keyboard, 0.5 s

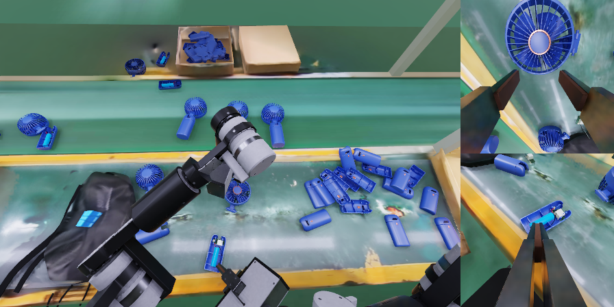R -9 608 14, -50 72 48, 69 0 73, 0. L -1 591 237, 0 100 -1, -33 -1 -94, 52. Camera 659, 2 87 50, 100 -2 0

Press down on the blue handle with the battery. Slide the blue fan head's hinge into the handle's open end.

R> a11 f5 w11 L> d1 f9 z22
